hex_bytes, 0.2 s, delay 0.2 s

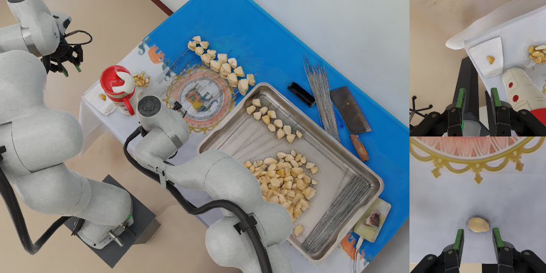R -165 1327 361, -2 100 1, 74 2 -67, 45. L -460 1166 554, 7 98 -16, 92 0 39, 41. Camera 1363, 0 97 26, 100 0 0

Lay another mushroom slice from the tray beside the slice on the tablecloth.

8659537858067F99027E28008008008008008008CE
